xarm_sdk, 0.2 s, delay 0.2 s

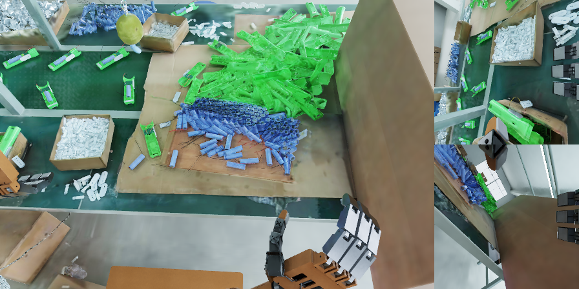R 327 -425 158, 94 3 -34, -3 100 0, 114, tips -129 -30 147, -226 -162 111, -204 -195 108, -176 -221 96. L 496 488 169, 93 24 -26, 3 -79 -61, 114, tips -132 41 141, -206 170 111, -182 201 110, -152 224 98. Camera 65 -226 884, 56 5 -83, 5 -100 -3
right.set_servo_cartesian([326.6, -424.6, 157.6, 179.4, 70.1, -178.8])
right.set_gripper_position(850)
right.move_thumb(-129.1, -30.0, 147.3)
right.move_index(-226.4, -162.4, 111.1)
right.move_middle(-203.6, -194.7, 107.9)
right.move_ring(-175.6, -220.6, 95.6)
left.set_servo_cartesian([496.4, 488.1, 168.6, -113.0, -48.1, -58.0])
left.set_gripper_position(803)
left.move_thumb(-132.4, 41.1, 141.4)
left.move_index(-206.4, 169.6, 111.1)
left.move_middle(-182.5, 201.1, 110.3)
left.move_ring(-152.5, 224.4, 98.5)

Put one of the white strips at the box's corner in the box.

right.set_servo_cartesian([325.5, -426.5, 156.9, 179.4, 70.1, -178.8])
right.move_thumb(-129.1, -29.7, 147.4)
right.move_index(-225.5, -161.8, 111.9)
right.move_middle(-202.7, -194.2, 108.7)
right.move_ring(-175.0, -220.2, 96.1)
left.set_servo_cartesian([482.9, 508.9, 133.1, -107.8, -44.5, -61.3])
left.set_gripper_position(799)
left.move_thumb(-131.5, 41.4, 141.4)
left.move_index(-206.0, 169.3, 111.5)
left.move_middle(-182.0, 200.8, 110.7)
left.move_ring(-151.8, 223.8, 99.0)
